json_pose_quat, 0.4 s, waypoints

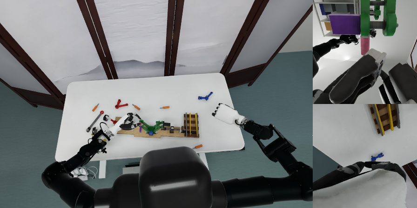R 391 -347 220, 35 -2 -94, 49 86 17, 0, tips -17 148 181, -14 172 188, -25 143 149, -46 148 144, -68 151 138. L 395 79 192, -12 -96 26, 99 -12 0, 20, tips 44 119 189, 45 181 194, 49 130 149, 69 135 140, 89 138 130. Camera -7 12 1143, 47 -3 -88, -7 -100 0
{"right": {"position": [0.391, -0.347, 0.220], "rotation": [0.173, 0.265, 0.948, 0.040], "gripper": 0.000, "thumb": [-0.017, 0.148, 0.181], "index": [-0.014, 0.172, 0.188], "middle": [-0.025, 0.143, 0.149], "ring": [-0.046, 0.148, 0.144], "little": [-0.068, 0.151, 0.138]}, "left": {"position": [0.395, 0.079, 0.192], "rotation": [0.527, 0.456, 0.404, -0.593], "gripper": 0.020, "thumb": [0.044, 0.119, 0.189], "index": [0.045, 0.181, 0.194], "middle": [0.049, 0.130, 0.149], "ring": [0.069, 0.135, 0.140], "little": [0.089, 0.138, 0.130]}}

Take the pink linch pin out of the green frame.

{"right": {"thumb": [-0.017, 0.147, 0.182], "index": [-0.014, 0.171, 0.188]}, "left": {"position": [0.395, 0.078, 0.157], "rotation": [0.526, 0.456, 0.404, -0.594], "gripper": 0.017}}
